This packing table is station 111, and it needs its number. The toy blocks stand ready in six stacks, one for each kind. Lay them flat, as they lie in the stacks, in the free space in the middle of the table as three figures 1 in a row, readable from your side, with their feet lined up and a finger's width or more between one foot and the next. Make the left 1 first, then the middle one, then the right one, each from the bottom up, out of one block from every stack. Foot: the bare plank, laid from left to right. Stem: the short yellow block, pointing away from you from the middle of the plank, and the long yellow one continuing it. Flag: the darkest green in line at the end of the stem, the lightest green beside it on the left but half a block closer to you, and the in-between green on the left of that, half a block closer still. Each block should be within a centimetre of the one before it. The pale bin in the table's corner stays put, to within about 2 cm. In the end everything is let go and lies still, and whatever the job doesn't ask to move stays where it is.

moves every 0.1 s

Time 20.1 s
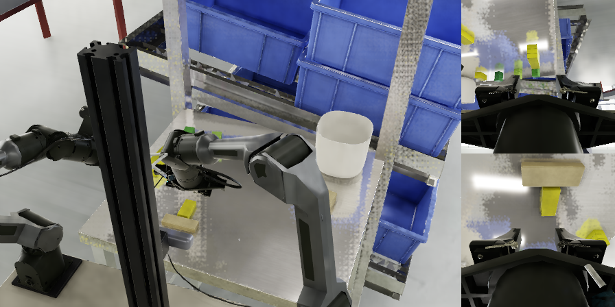C538 R480704469506588547405492529050 L431693486536572560416496555055

R580485499495489497506 L536520549460496518500
R583491498495489497500 L536522546463495517500
R581494498497491498500 L535516544470494515500
R578495498499493498500 L534511542474493514500
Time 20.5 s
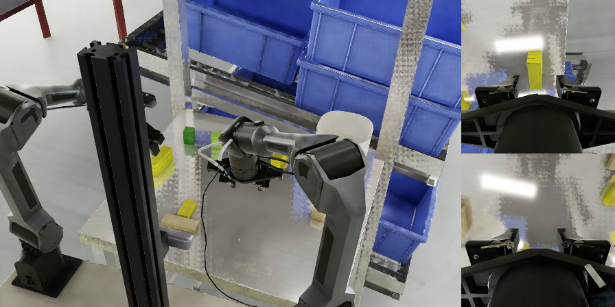C538 R507701467507591541402498522053 L443701503519593530414502550055

R558497501501495499500 L524504529481494511500
R539499503501496500500 L514498516487496508500
R515500505502497502500 L503491501493498505500
R502501506502498503500 L498485493496500503500
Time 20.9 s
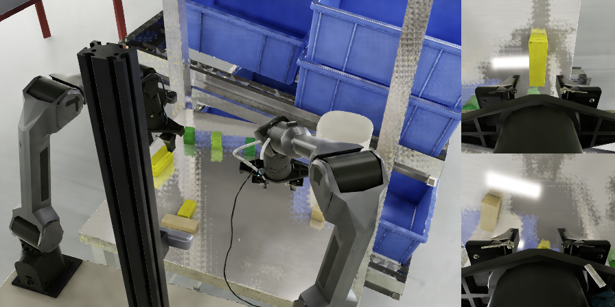C538 R525699466509591540402502518053 L451708515509598515411501545055

R495501506502499504500 L495481489
R494501507502499504500 L495480488
R494501506502499504500 L495480488
R493501507502499504500 L495481488
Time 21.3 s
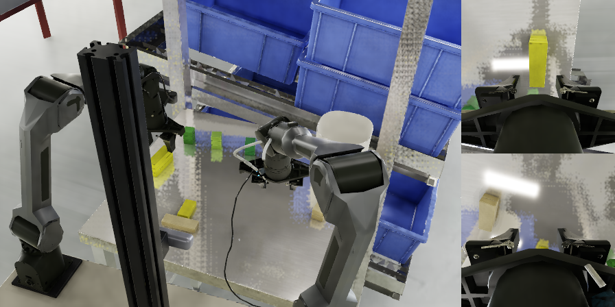C538 R524699466507591541401500516053 L451707514508599514411501545055

R495501505501500503500 L496482490
R497502504 L497486493
R499502503 L498493495
R499501502 L498498497
